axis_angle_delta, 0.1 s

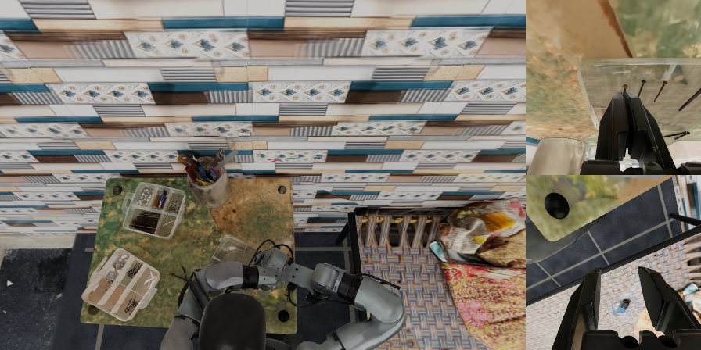R 182 -177 96, -2 0 -100, 90 -44 -2, 35. L 271 -8 25, 14 32 -94, -90 44 2, 1. Camera 29 -46 1142, 44 3 -90, 4 -100 -1

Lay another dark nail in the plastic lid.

right position: 0.0 0.0 0.0; gripper: 3.5
left position: 0.4 0.2 0.1; rotation: 0.73 -0.68 0.00 1.4; gripper: 0.0
